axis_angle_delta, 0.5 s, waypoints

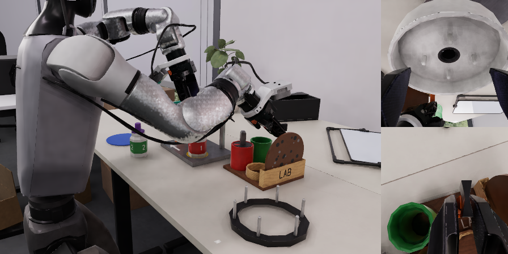R 428 -155 95, 68 -21 -71, -29 -96 0, 13. L 300 28 156, 27 -27 -93, 71 71 0, 74. Camera -116 -660 327, 49 82 -29, 86 -51 0

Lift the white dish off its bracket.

right position: -0.1 -0.1 -1.8; rotation: -0.04 0.98 -0.21 1.0; gripper: 0.0
left position: 0.0 -0.1 -0.1; rotation: 0.72 0.48 0.51 0.2; gripper: 7.5
